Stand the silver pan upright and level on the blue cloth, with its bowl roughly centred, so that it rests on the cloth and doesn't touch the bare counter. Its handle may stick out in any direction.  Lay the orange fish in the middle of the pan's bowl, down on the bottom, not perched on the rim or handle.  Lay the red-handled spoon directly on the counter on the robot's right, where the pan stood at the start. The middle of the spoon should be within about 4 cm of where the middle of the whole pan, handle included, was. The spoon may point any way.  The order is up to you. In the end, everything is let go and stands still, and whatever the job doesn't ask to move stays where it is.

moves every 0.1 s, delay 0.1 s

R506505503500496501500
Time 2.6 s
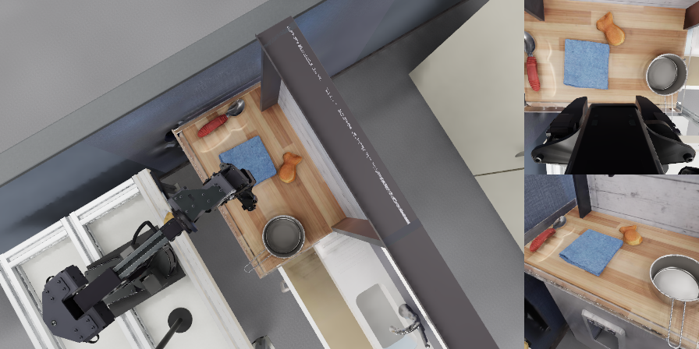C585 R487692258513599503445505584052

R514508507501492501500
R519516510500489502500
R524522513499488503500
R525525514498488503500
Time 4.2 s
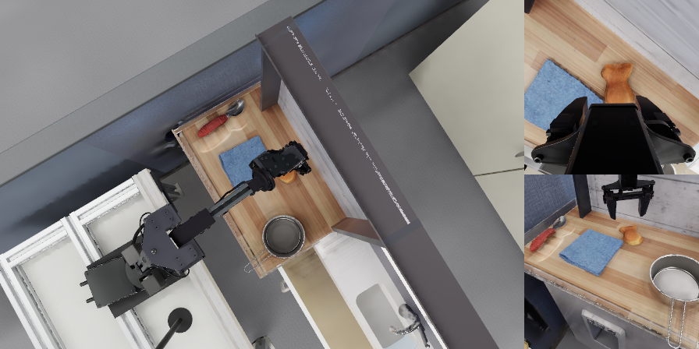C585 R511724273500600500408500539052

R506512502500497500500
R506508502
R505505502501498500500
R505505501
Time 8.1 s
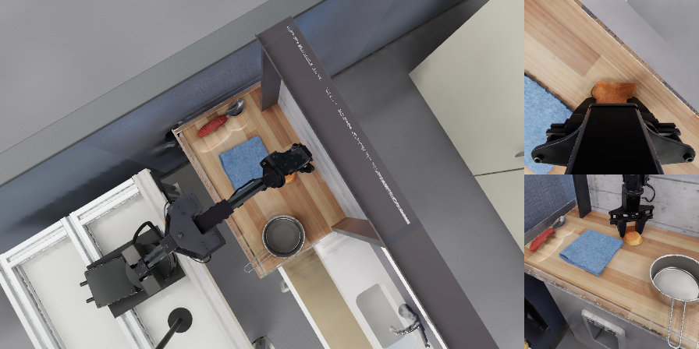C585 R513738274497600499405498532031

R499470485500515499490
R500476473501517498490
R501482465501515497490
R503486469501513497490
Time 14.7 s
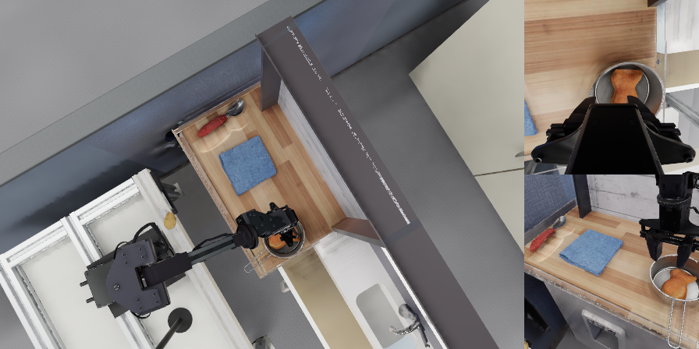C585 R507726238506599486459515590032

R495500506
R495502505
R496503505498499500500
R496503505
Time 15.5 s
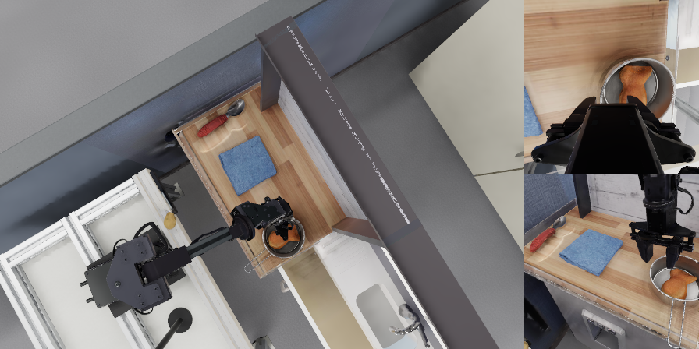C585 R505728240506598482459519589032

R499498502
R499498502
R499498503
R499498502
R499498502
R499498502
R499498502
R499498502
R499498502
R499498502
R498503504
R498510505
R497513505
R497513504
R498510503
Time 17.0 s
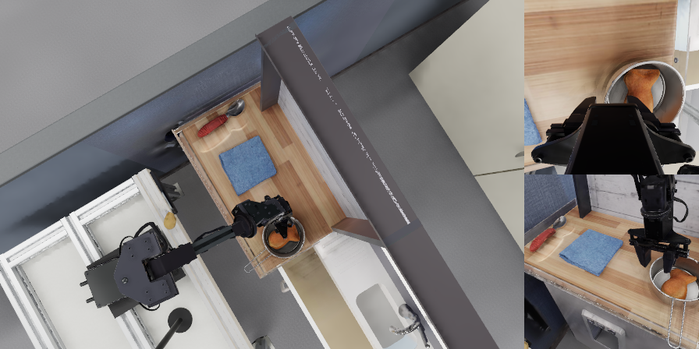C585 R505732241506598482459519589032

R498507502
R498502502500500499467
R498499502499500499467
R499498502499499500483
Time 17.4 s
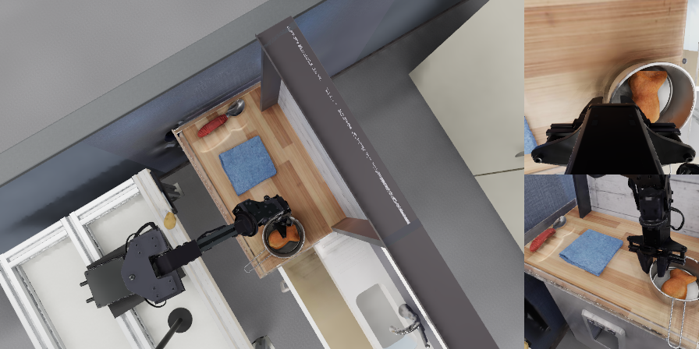C585 R504735241506598482459519589011

R499498503
R499497503
R498498502
R500488504501499499497
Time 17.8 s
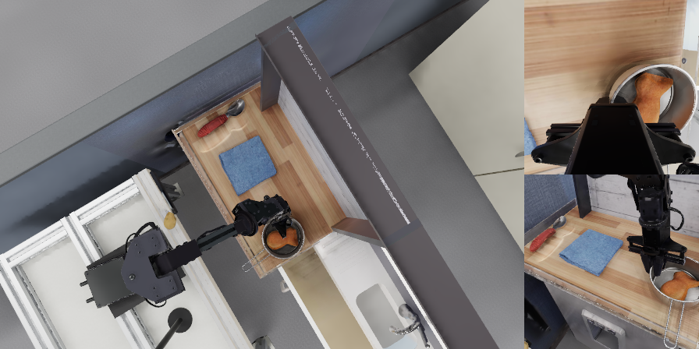C585 R504735241506598482460519589004

R502477505502499498497
R497474511502497498497
R491473518502496498497
R484479527501493498497
R480484532501491498497
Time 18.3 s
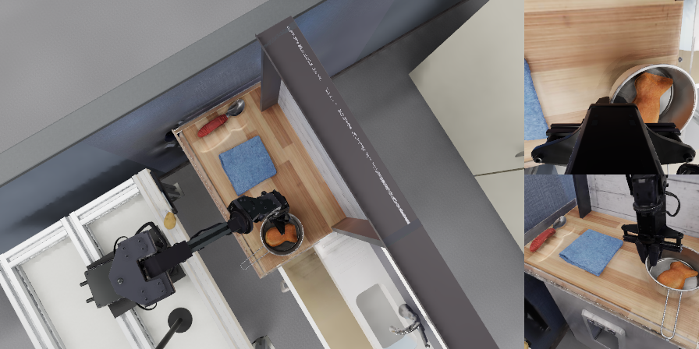C585 R503729245507598482456519588004

R483487526501493499497
R483489526501493499497
R480490530501492499497
R480490530502491500497
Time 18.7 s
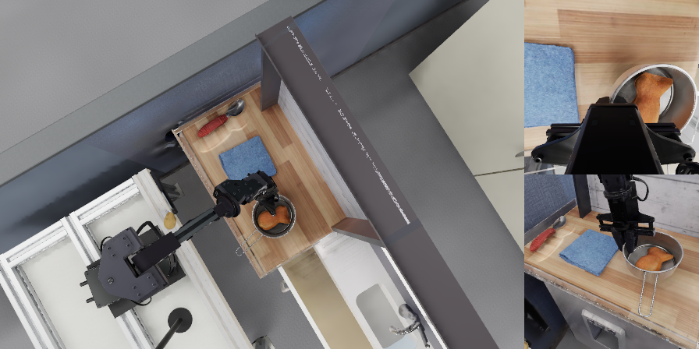C585 R497727254510598483448519583004

R479494531501490500497
R479497531500490500497
R480499528499491501497
R480499527499492501497
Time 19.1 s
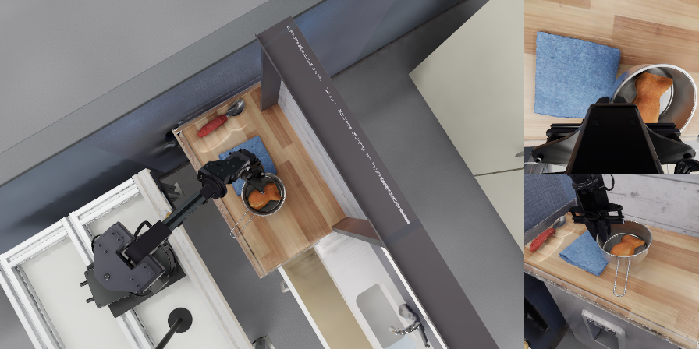C585 R490725266512598486438519576004

R482499525500492500497
R483497523500493500497
R488497515500496500497
R491497512500496500497
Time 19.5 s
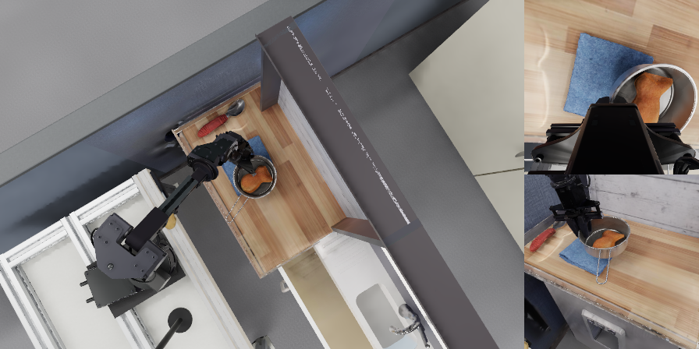C585 R484726274513598487431519570004

R491498511500497500497
R491498512500497500497
R492498510
R492498508500498500497
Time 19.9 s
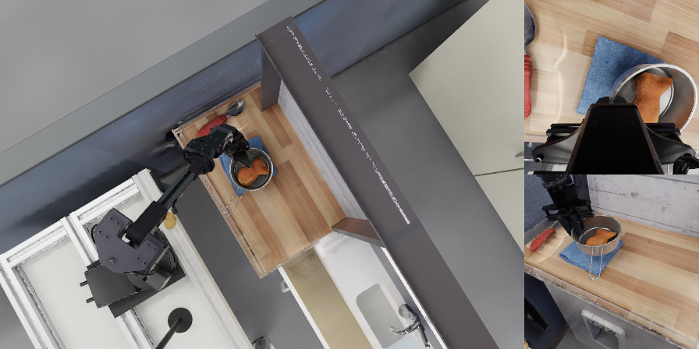C585 R482727278514598487428519567004

R494498507501498499497
R494499508501497499497
R495500508
R496499506
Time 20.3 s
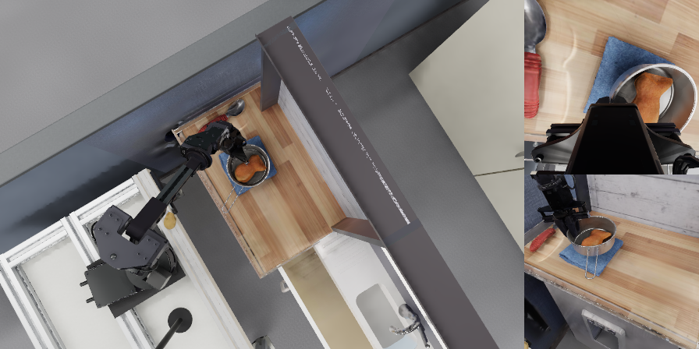C585 R480728280513598487427519566004

R497497504
R498495504
R498495504
R498497502
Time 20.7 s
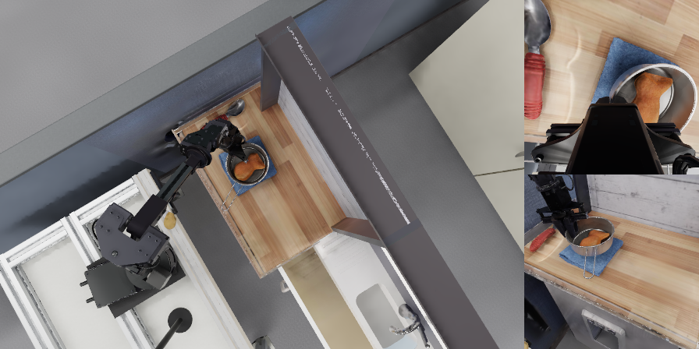C585 R480729281513598487427519565004

R498497501
R499496502
R499497502
R498497501
R498497501
R499497501
R498497501
R498497501
R499497501
R499497501
R498502502
R497505502
R498506502
R498505500
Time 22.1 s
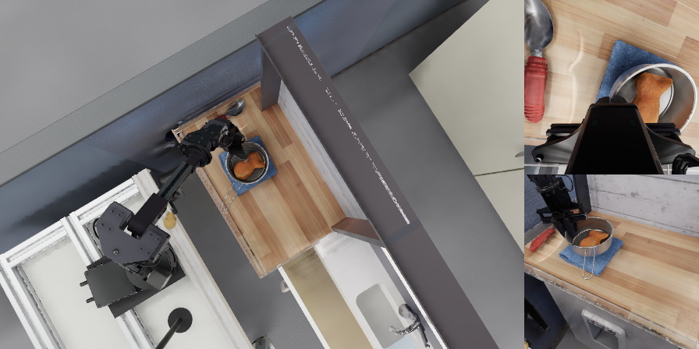C585 R480730282514598488427518566004

R498506499499499500497
R498506499
R497505499
R498503499
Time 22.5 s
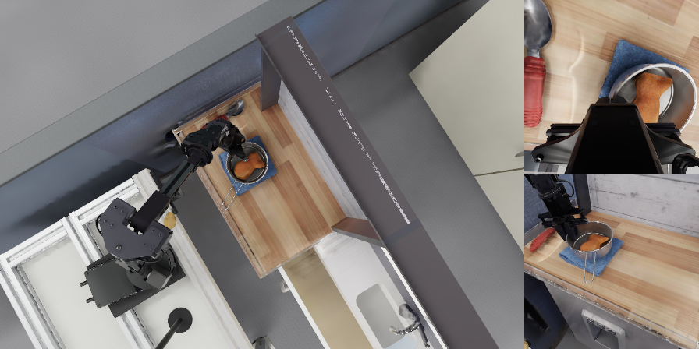C585 R480733282513598487427519565004

R499502500
R499501500500499499524
R499501500499499499524
R498500500499500500516
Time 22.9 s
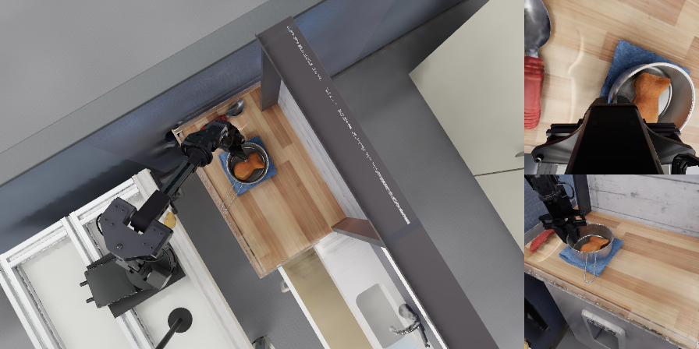C585 R480733282514598487426519565017

R498500499
R498499499
R498499500
hold
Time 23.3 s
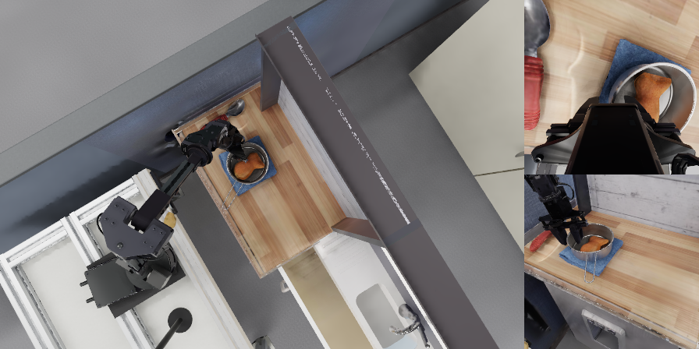C585 R480734281514598487426519565026

hold
hold
hold
hold
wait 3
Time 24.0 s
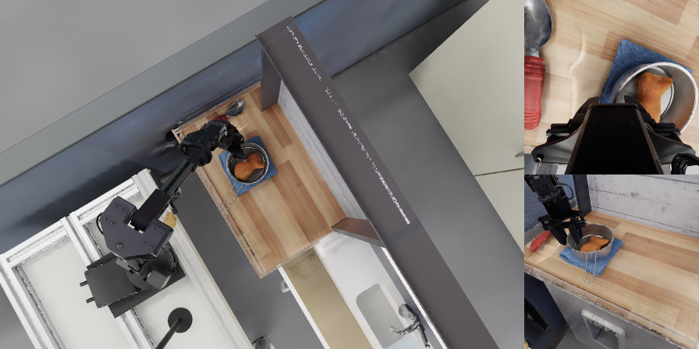C585 R479734282514598487426519565026

hold
R501490502502500499500
R502481504
R500477504503500500516
R498476504503501501516
R487481511506504506508
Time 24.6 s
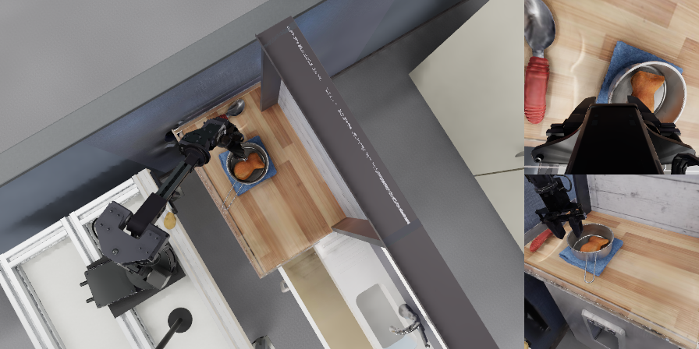C585 R479729282515598488427519566036

R479486519510508509500
R476496522510507509500
R478503520508506508500
R481505517506505507500
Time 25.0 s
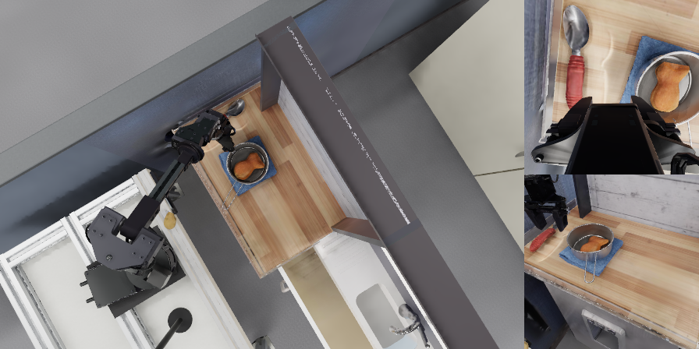C585 R471725288503600498432503574041

R489502512505503504500
R491506508503503504500
R491508507503504504500
R491508506503504504500
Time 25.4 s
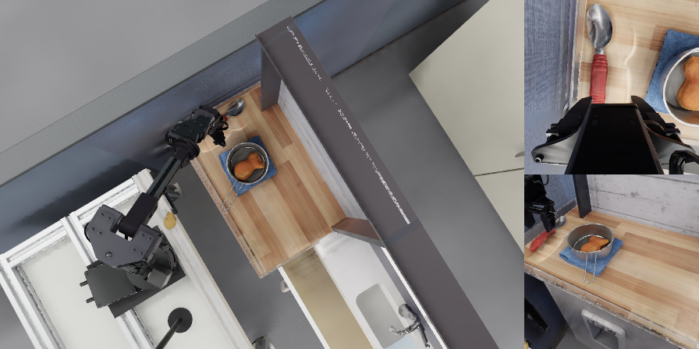C585 R467726293497600505436494577041

R491507505503503504500
R493506504502502503500
R498506502502503503500
R502507500502505503500
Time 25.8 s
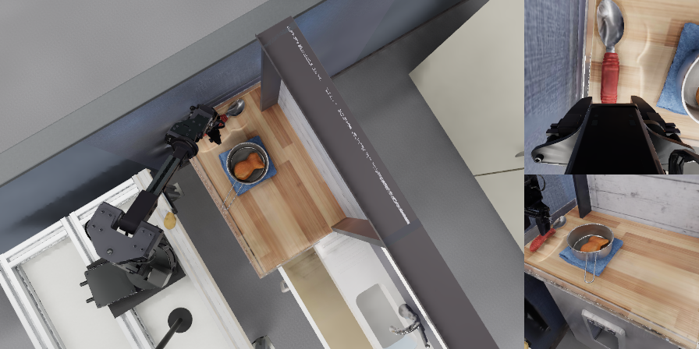C585 R464728295493599509439489579041

R504508499502505503500
R504507499502504502500
R504505499
R504502499
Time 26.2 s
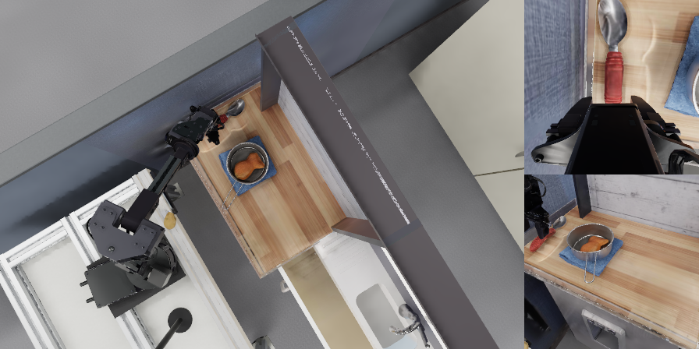C585 R463730296491599512442485580041

R503501499
R503501499
R502501500
R502501500
R503501499
R503501499
R502501500
R502501500
R503501499
R503501499
R503501500
R503501499
R504508499
R506516498500500501500
R505519498
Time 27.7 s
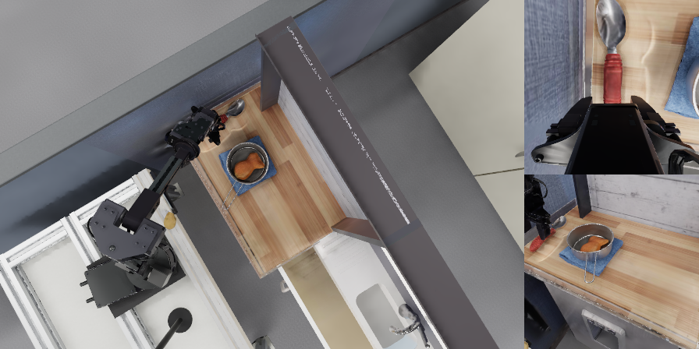C585 R464731296491599512443485580041

R504519497
R503513498
R503510498
R503505499501501500468
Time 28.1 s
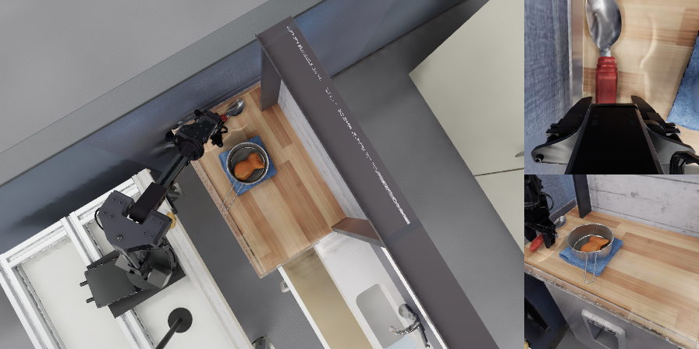C585 R464737295490599511442485580041

R502503499501501500468
R503502498500501501482
R503501498500501501487
R502502498500501500487
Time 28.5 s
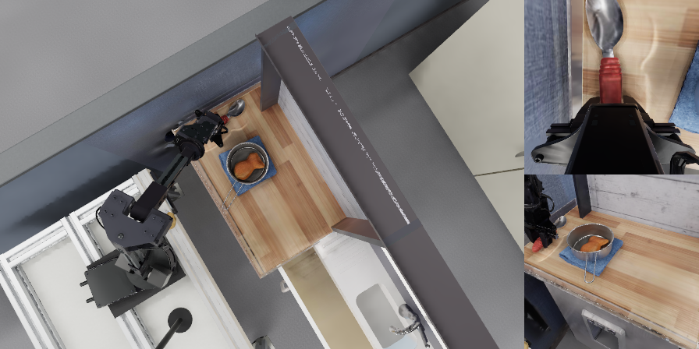C585 R464737296491599512442485580023

R503502498500501500487
R504491501
R504480503502501499490
R504474501
R503470501
R503480501
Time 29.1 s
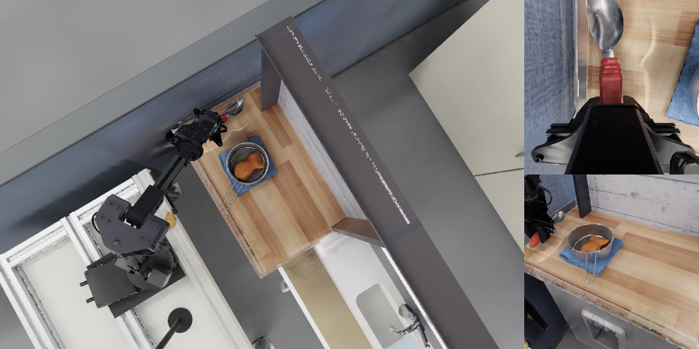C585 R464732296490599512442484580023

R504491501
R503497500
R503497500
R503497500
R503497500
R503498499
R503498499
R503497500
R503497500
R503498499
R503498499
R503497500
R505490497
R507483494500502499490
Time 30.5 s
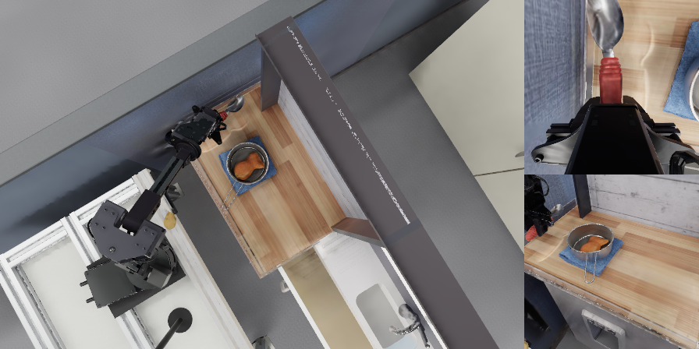C585 R464729296490599513442484580023

R512484482500505499490
R515488470500507500490
R513494475500506500490
R514495476501506500490
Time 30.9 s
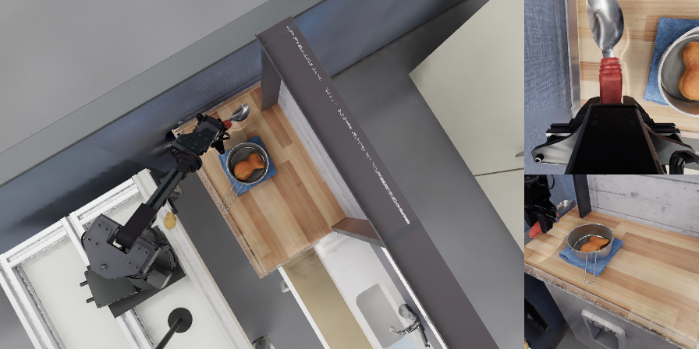C585 R468724289492599513447484584023

R517495470501507500490
R517495470502508499490
R518495470502509500490
R518496468502509500490
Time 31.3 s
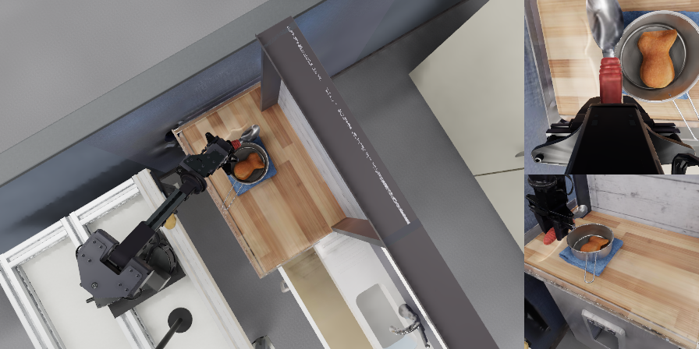C585 R472723278492599513453485587023

R518497469502509500490
R518498469502510500490
R519498468502510499490
R518498469501510499490
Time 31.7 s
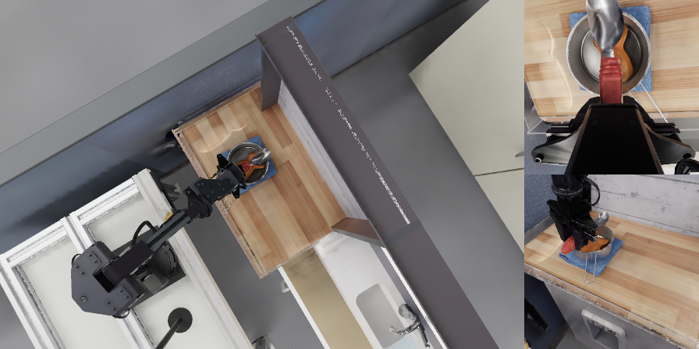C585 R478723266493599514462485591023

R518499468501510499490
R519500466502509499490
R517500467502509499490
R517503468501510499490
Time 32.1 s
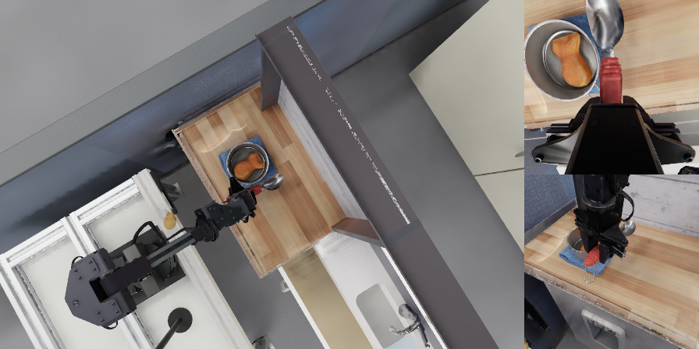C585 R484724253494599515472484595023

R517507466500510500490
R516508467500510502490
R518507467501510500490
R520507467501510499490
